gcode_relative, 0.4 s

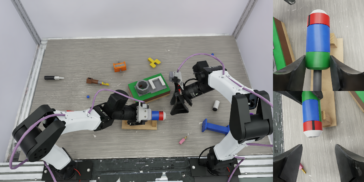R 236 -142 110, -12 84 -53, 91 -12 -39, 59. L 213 -28 79, 12 -87 -47, -94 5 -33, 41. Camera -182 16 959, 51 -1 -86, -3 -100 -1

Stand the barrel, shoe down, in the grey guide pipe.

T1 G91 G1 X-19.9 Y-32.6 Z-3.6 A-4.2 B6.5 C-7.0 S46.7
T2 G91 G1 X2.2 Y0.6 Z14.4 A0.3 B-0.4 C0.5 S29.7
